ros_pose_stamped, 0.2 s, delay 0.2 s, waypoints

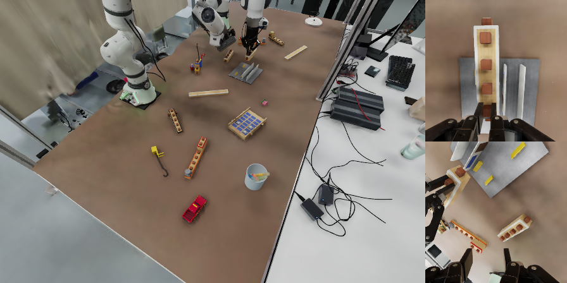R 317 15 187, 2 69 -72, -66 -53 -53, 46. L 450 61 132, 0 -4 -100, 100 -6 0, 14. Camera 850 -1135 850, -29 50 -82, 87 49 -1
right_pose: {position: {x: 0.3172, y: 0.0151, z: 0.1874}, orientation: {x: -0.866, y: 0.333, z: 0.123, w: 0.351}}
right_gripper: {position: 0.0460}
left_pose: {position: {x: 0.4498, y: 0.0612, z: 0.1317}, orientation: {x: 0.727, y: 0.686, z: -0.014, w: 0.015}}
left_gripper: {position: 0.0136}

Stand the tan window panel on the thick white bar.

right_pose: {position: {x: 0.3394, y: -0.0340, z: 0.1953}, orientation: {x: -0.884, y: 0.279, z: 0.090, w: 0.365}}
right_gripper: {position: 0.0443}
left_pose: {position: {x: 0.4764, y: 0.0036, z: 0.1228}, orientation: {x: 0.731, y: 0.682, z: -0.015, w: 0.001}}
left_gripper: {position: 0.0000}
